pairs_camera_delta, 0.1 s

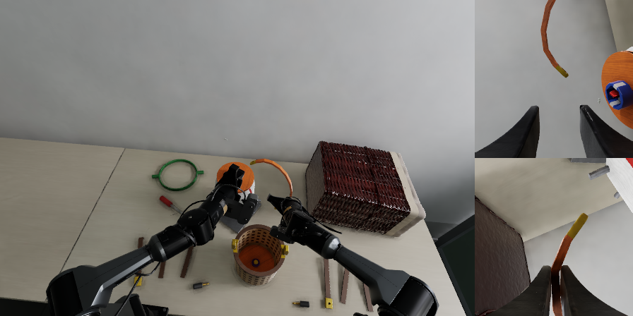R 170 151 855, 4 -13 99, -88 -48 -3, 7. L 3 58 727, 42 -42 81, -26 80 55, 32. Camera 962, 3 -66 -75

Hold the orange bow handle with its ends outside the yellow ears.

R: position x=-57 y=-13 z=-10 rotation rx=+3.5 ry=-4.8 rz=-16.0 grip=-7 | L: position x=+0 y=+0 z=+0 rotation rx=+0.1 ry=-0.1 rz=+0.0 grip=-1
